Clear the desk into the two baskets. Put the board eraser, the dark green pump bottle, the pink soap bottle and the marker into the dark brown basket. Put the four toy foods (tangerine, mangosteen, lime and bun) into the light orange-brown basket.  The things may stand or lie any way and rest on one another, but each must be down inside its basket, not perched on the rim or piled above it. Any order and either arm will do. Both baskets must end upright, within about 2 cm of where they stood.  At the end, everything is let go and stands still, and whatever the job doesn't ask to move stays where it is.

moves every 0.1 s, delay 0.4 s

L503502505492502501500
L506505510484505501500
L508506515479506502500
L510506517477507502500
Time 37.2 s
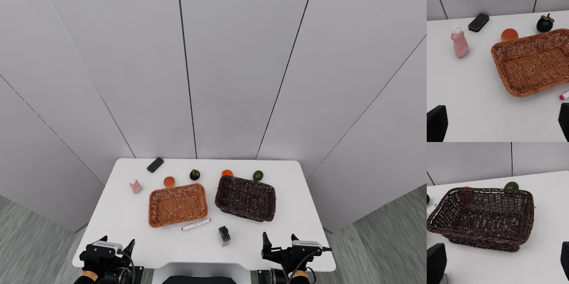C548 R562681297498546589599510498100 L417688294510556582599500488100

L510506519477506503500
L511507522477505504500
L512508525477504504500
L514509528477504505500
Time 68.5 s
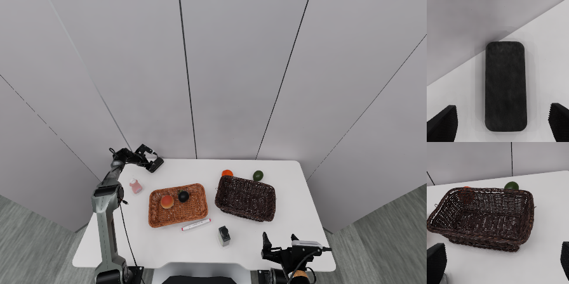C548 R562681297498546589599510498100 L406737413528587540584499445082

L506509509
L506508507
L506507507
L505507507
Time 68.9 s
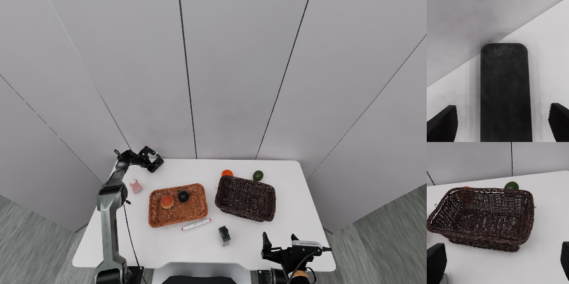C548 R562681297498546589599510498100 L408743416528587540583499444082

L506508507
L505507507
L505505505
L504502504
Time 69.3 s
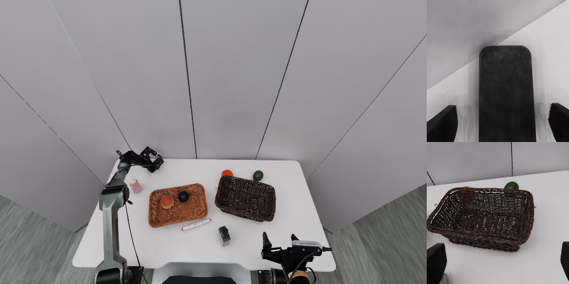C548 R562681297498546589599510498100 L409746417528587540583499444082

L503500503
L503500503
L503500503
L503500503
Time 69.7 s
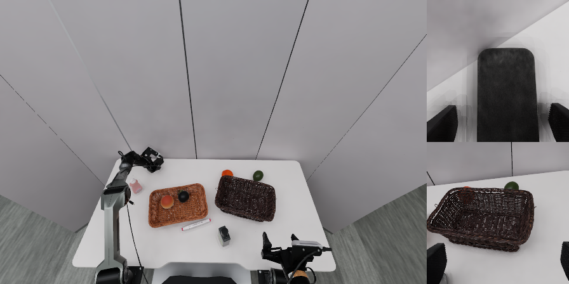C548 R562681297498546589599510498100 L409748418528587540583499445082

L502500502
hold
hold
hold
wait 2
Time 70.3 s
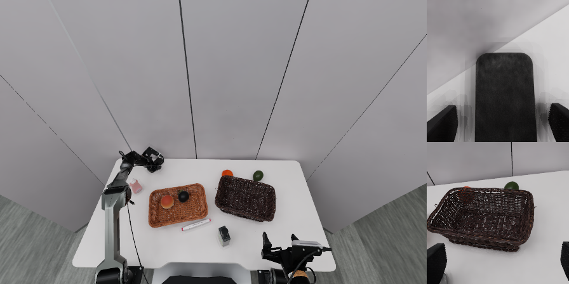C548 R562681297498546589599510498100 L410748419528587541583499445082

L499500500501500500460
L500501500501500500460
L500500499500500500460
L500498500500500500460
L501498500500500500460
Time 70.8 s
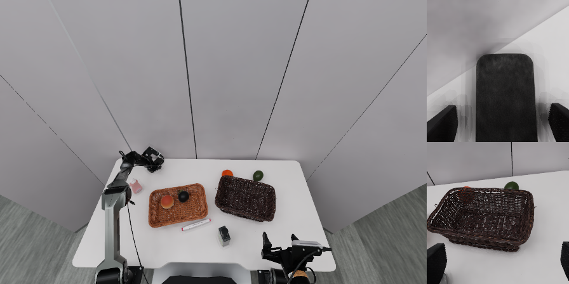C548 R562681297498546589599510498100 L410748419528587541583500445075

L500498500500501500460
hold
hold
hold
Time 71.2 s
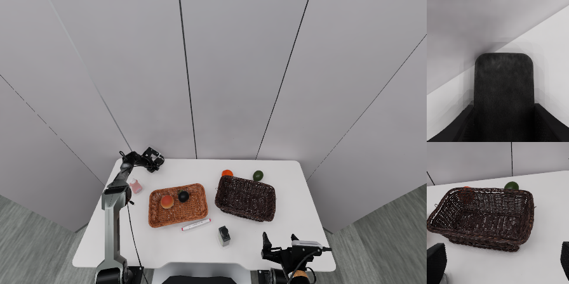C548 R562681297498546589599510498100 L410749419527587541584500445049

hold
hold
hold
hold
hold
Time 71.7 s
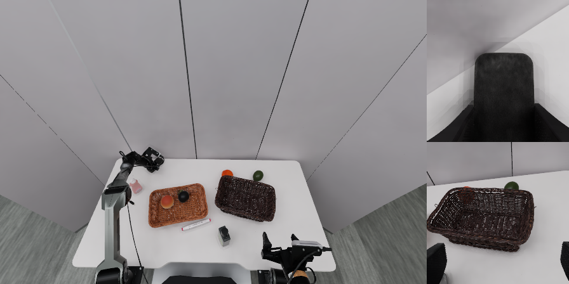C548 R562681297498546589599510498100 L410749419527587541584500445049

hold
L508490495499501500490
L517480490497503500490
L527474485496505499490
L535471482495506499490
L538474480495506500490
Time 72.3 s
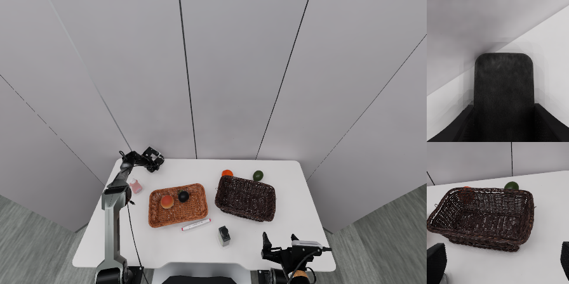C548 R562681297498546589599510498100 L410748419528587541583500445049

L539478479495505500490
L538481479495503500490
L537482479495502500490
L537482479495501501490
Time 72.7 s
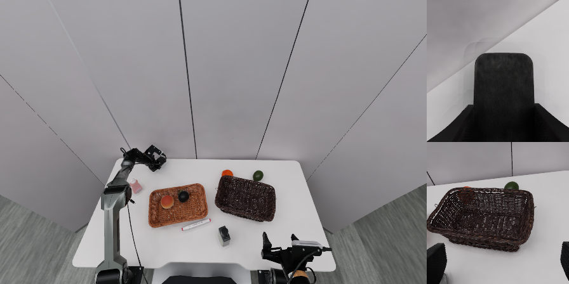C548 R562681297498546589599510498100 L418740415530588537580497440049

L537481479496501501490
L537482479496499501490
L537482479496498501490
L537483480497498501490
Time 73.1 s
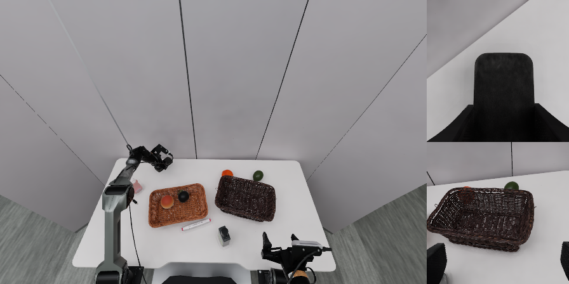C548 R562681297498546589599510498100 L430734409532590531577495437049

L536483480497498502490
L536484479498497502490
L536484479498497502490
L537484479498497501490
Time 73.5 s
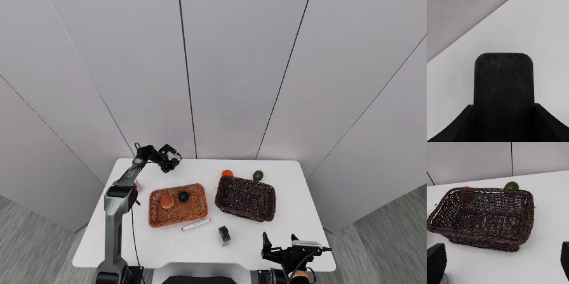C548 R562681297498546589599510498100 L442727403531591528577494436049

L537484481499497501490
L536485480
L536485480
L536486480500498501490
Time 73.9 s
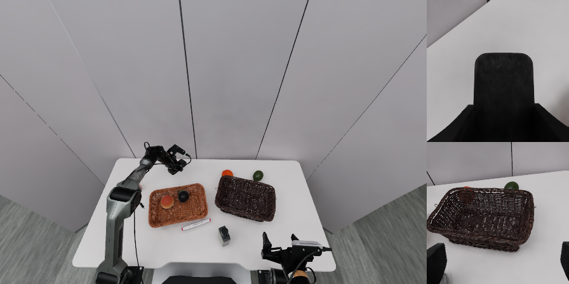C548 R562681297498546589599510498100 L454722397528592526578494438049

L536486479501497501490
L537486479501497500490
L537487480501497500490
L538487481502497500490
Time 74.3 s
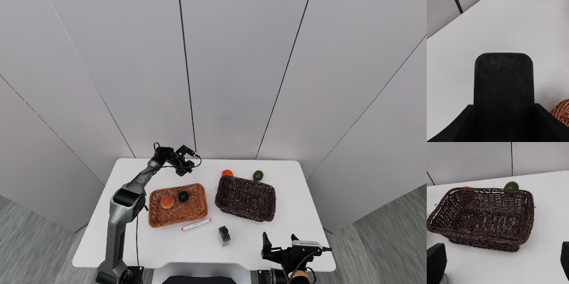C548 R562681297498546589599510498100 L466717392527593527579494439049

L538487482502497499490
L538486482503498499490
L538486483503498498490
L538487483503497498490
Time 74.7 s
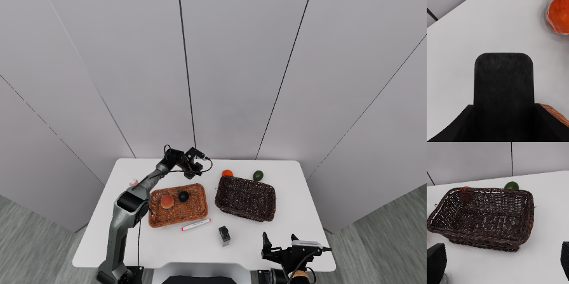C548 R562681297498546589599510498100 L479713385526593527580495440049

L539488483503497498490
L539491482503497498490
L540495482503497498490
L539502482502497498490
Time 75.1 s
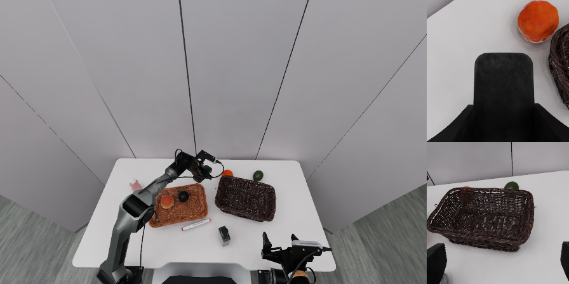C548 R562681297498546589599510498100 L491710379526592529581496441049

L540506482501497498490
L540509483501497498490
L540511483501496498490
L538515484501496498490
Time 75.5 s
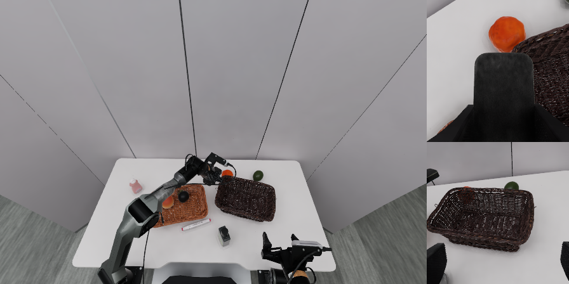C548 R562681297498546589599510498100 L505706373528590533582496442049

L537518484501496498490
L535523485501496499490
L535525487501496499490
L533529489501497499490
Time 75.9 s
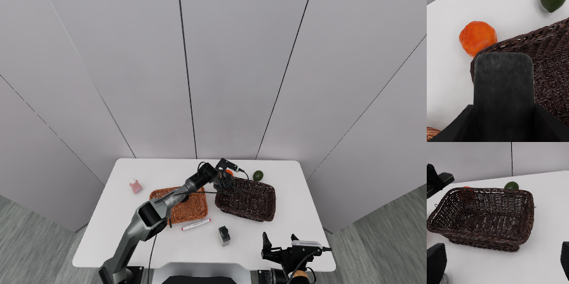C548 R562681297498546589599510498100 L518709366529589535583495444049

L530532490501497499490
L526536492
L525538494
L522537497
